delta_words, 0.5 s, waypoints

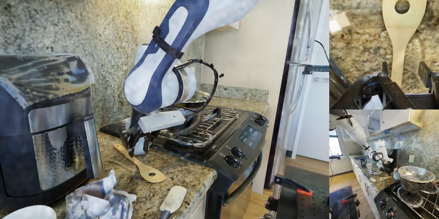R -81 303 605, -15 97 20, -80 0 -61, 50. Camera 355, 0 25 97, 100 -2 0

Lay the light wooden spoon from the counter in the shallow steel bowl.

R left 7 down 51 away 8 tipaway 1 cw 1 open 1
